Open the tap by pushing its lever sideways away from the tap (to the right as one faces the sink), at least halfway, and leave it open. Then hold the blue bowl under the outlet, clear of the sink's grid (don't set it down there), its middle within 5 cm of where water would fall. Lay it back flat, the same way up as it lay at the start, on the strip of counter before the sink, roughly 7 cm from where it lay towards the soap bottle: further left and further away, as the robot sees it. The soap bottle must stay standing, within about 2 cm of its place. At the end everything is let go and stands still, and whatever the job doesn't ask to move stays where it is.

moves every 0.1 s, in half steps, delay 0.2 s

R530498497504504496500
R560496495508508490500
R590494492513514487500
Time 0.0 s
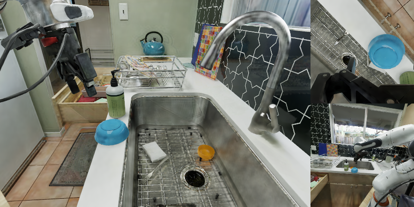C527 R452553355524597496425521562089e356476268

R579496490509512488500
R585496488509514486500
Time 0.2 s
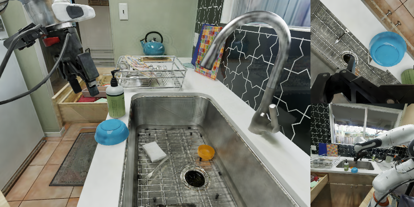C527 R455552355525597498426521564089e356475269

R592494492511514484500
R607490491513516483500
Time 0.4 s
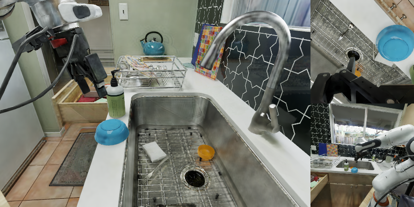C527 R460552354527596500428521566089e357475270

R584492492509514486500
R589490490509514486500
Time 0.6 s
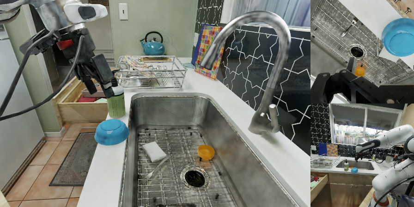C527 R466552354530595502431521569089e358474271

R594488492511516484500
R608486493513516483500
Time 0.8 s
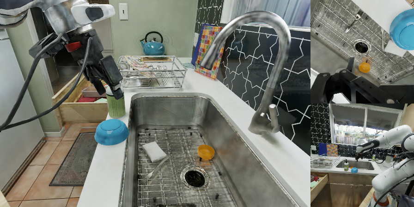C527 R471552353533594504433520572089e359473273

R586488492509514486500
R591490490509514486500
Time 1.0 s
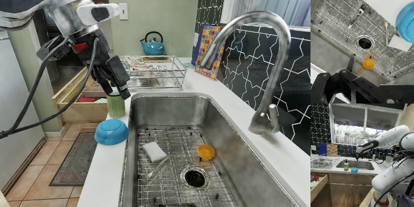C527 R477552353536593506436520574089e361473275

R596488492509516486500
R611486491511518484500
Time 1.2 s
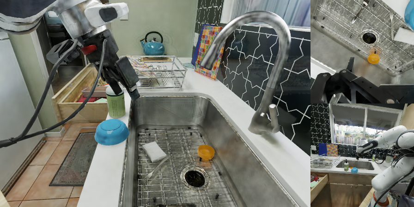C527 R483552352539592507439520577089e363472277

R588488492507514486500
R594488492509514486500
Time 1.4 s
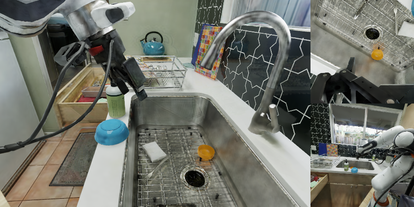C527 R488551352542590509442519579089e365471279

R598488493509514484500
R611486491511516482500
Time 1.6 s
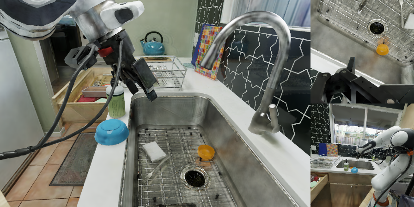C527 R494551351544589510445519581089e367470281

R589488490509514486500
R593490490509514486500
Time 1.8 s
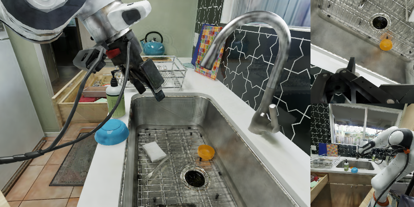C527 R500550351547587511448518583089e370470283

R599488491511516484500
R611486489513516483500
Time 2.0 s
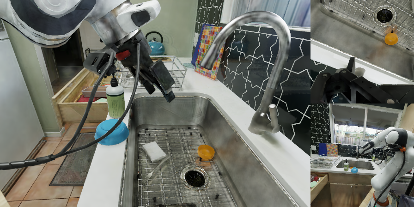C527 R505550350550586512451517585089e373469285

R589488490509514486500
R593490490509514486500
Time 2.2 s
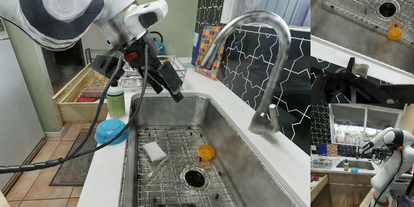C527 R511549350553584513454516587089e376469287

R598488493509514486500
R611486491511516482500
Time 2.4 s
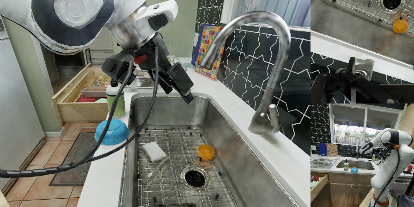C527 R517549349556582514457514589089e380469289

R591488490509514486500
R595490490509514486500
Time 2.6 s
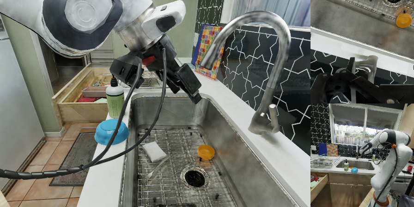C527 R522549349559580514460513591089e383469291

R600488493511514484500
R613484491513516483500
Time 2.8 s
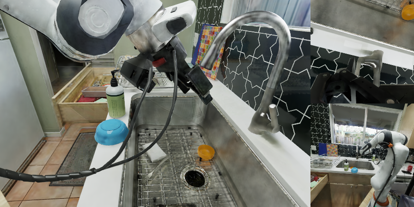C527 R528548348561578514464512592089e387469293

R591488490509512486500
R595490490509512486500
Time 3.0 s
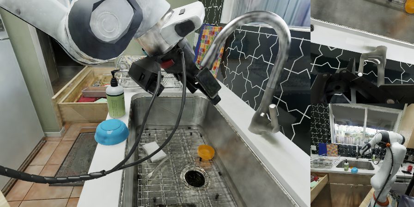C527 R534548348564576515467510594089e391469295

R600488493511514484500
R607486491513516483500
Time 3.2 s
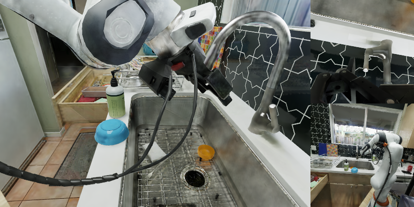C527 R540548347566573514470509595089e395470297

R591488490509512486500
R584490492509510486500
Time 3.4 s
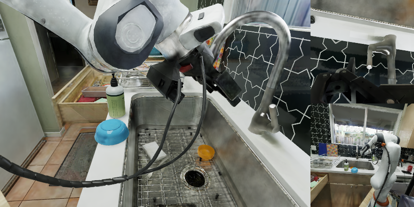C527 R545547347569571514473507596089e398471299

R576488494507510488500
R568486495509510488500
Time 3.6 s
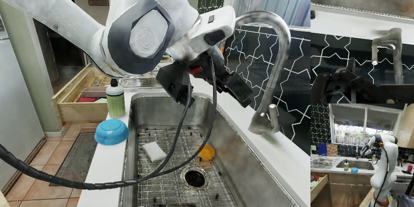C527 R551547346571569514476505597089e403472301

R562486495506508490500
R554486496504506490500
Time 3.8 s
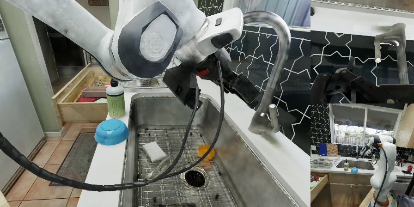C527 R555547346573567514478504598089e406474302

R548488496504506490500
R542488496504504492500
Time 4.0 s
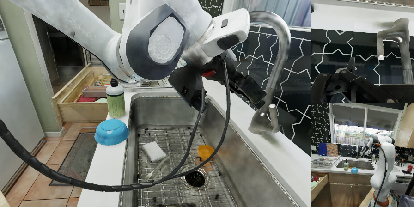C527 R558547345574566513480502598089e408474303

R540488496504504492500
R538488498504504492500
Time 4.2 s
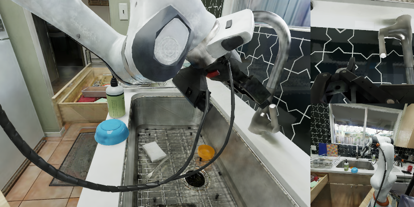C527 R560547345575565513481502598089e410475304

R536488498504504492500
R530488495504504494500
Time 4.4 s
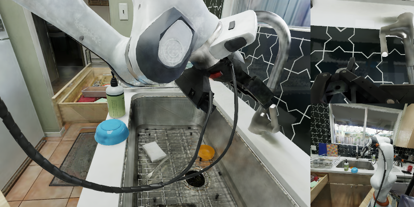C527 R562547345576564513482501598089e411476304

R524490497502502494500
R520490499
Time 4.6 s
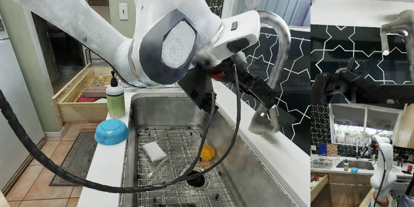C527 R563547345576563513483501598089e412476305

R518490499
R516490497
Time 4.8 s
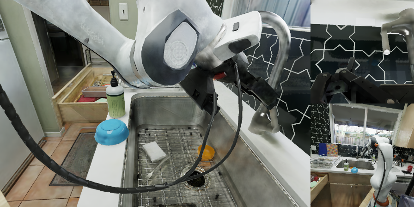C527 R564547345577563513483501599089e412477305

R516488497
R512490497
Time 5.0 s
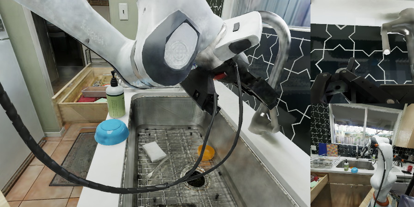C527 R565546345577563513483500599089e413477305

R510494498
R504498498
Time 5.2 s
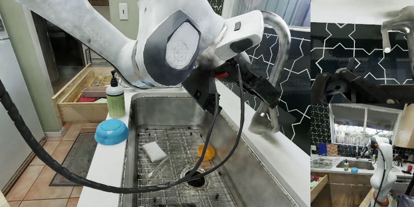C527 R565546345577562513483500599089e413477305

hold
hold
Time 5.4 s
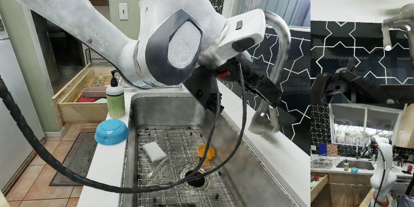C527 R566545345578561513483500599089e413477306

hold
hold
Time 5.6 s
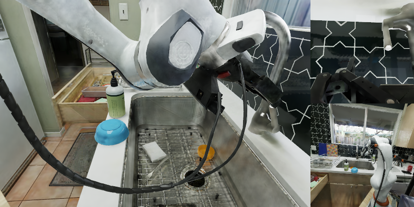C527 R566545345578561513483500599089e414477306

R522518505
R544538508
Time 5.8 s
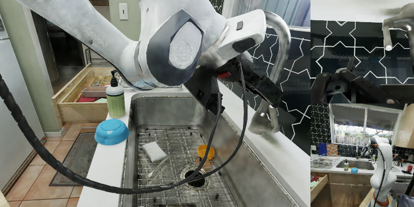C527 R566545345578561513483500599089e414477306

R552544510
R565554517
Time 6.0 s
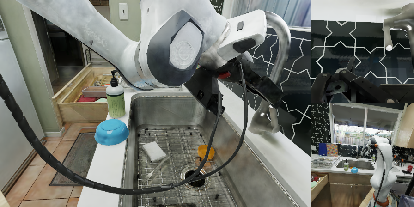C527 R567546344578561513484501599089e415478306

R575558519
R569548519
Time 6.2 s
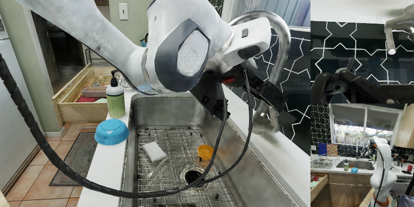C527 R570549344578561512484501599089e418480307

R571548519
R567544515
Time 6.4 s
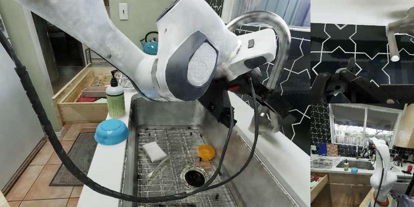C527 R575554345578562512484501599089e423483308

R561538515
R550530500
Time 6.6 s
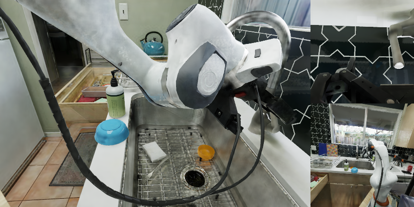C527 R579558346578562512484500599089e427486310

R537520490
R527512481
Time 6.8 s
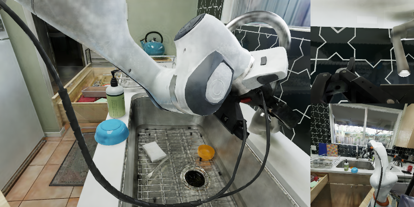C527 R583561346578562512485500599089e431490310

R517504481
R509500484
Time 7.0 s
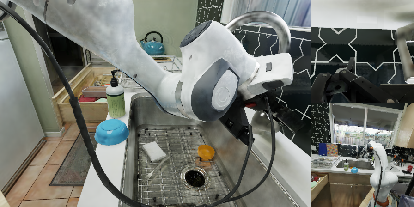C527 R586563345578562512485500599089e433492310

R505500486
R503500488
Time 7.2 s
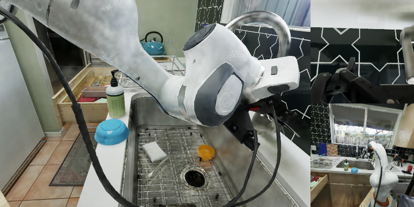C527 R587564343578561512485500599089e435492309

R503502488
R503502488
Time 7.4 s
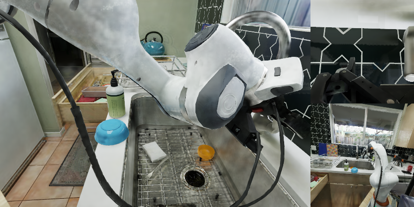C527 R587564341578561512485500599089e435492308

R500502494
hold
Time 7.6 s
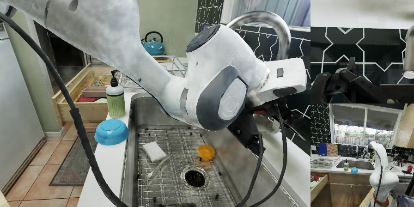C527 R588564340578561512485500599089e435492307

R498502504
R498502504
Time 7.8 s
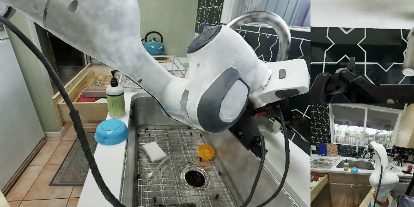C527 R588564339578561512485500599089e435493306

R498502504
R498502504
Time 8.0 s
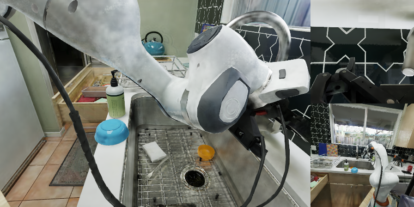C527 R588564339578561512485500599089e436493306

R498502502
R496502502
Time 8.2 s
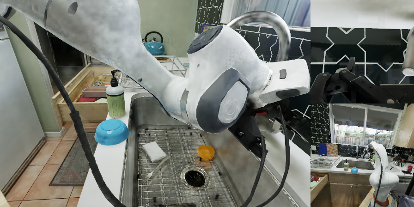C527 R588564339578561513484500599089e436493306

hold
hold
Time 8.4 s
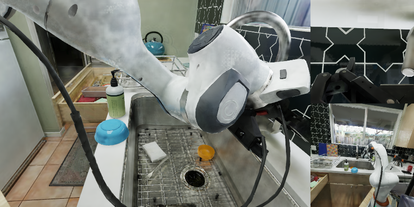C527 R588564339578561513484500599089e436493306

hold
hold
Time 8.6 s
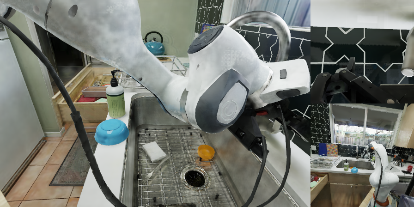C527 R588564339578561513483500599089e436493306

hold
R468502507498498506500
R439504513495494512500
R411504520493492518500
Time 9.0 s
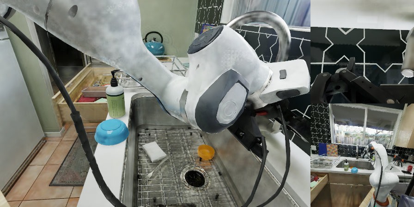C527 R588564340578561513483500599089e436493306

R417498512493494516500
R408496508491494520500
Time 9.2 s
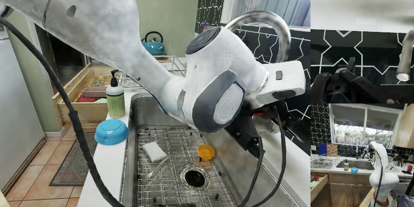C527 R585565341577563514481500598089e435492306

R398498505489494522500
R388502507489492524500
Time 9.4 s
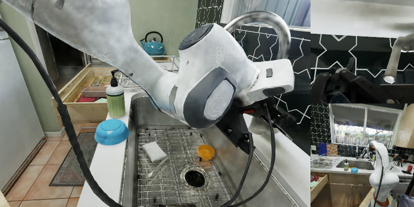C527 R581566344574565515479501598089e432489305

R406502502491494520500
R402502501491494520500
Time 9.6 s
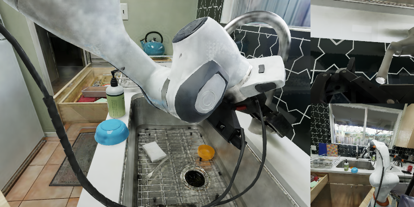C527 R575566345572568516477502597089e428486305

R398504501489494520500
R390506503489494522500
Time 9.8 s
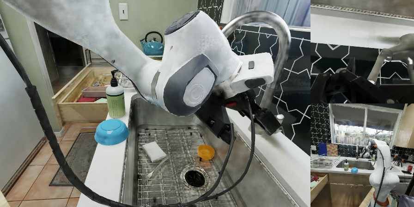C527 R569566347568571516474502597089e425483304

R410502500491496518500
R406500500491496520500
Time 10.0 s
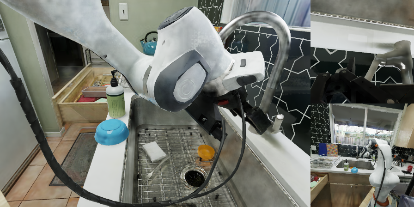C527 R563567348565574516472503596089e421481303

R402500499489494520500
R392502501489494522500
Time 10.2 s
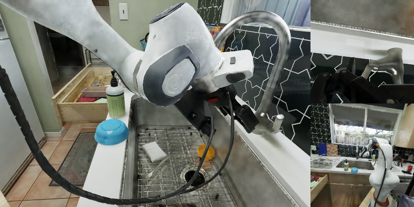C527 R557568350562577517470504595089e418479303

R412500498491496518500
R408498498489496518500
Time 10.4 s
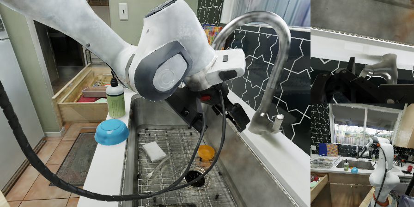C527 R552568351559579516468504595089e414477303

R404500498489494520500
R394502501489494522500
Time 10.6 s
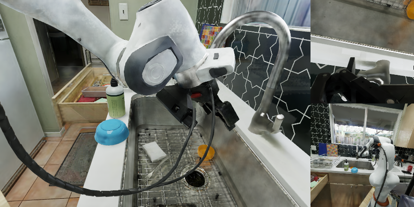C527 R546569353555582516466505594089e411475303

R414498498491496518500
R410496500491496518500
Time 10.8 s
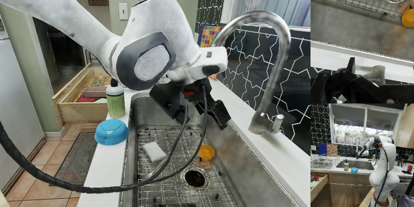C527 R540569354551584515464505593089e407474302

R404498502491494518500
R394500507489492520500
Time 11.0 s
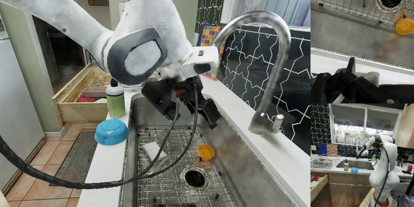C527 R534570355548587515461505592089e404473302

R414496504491494516500
R410496506491496516500
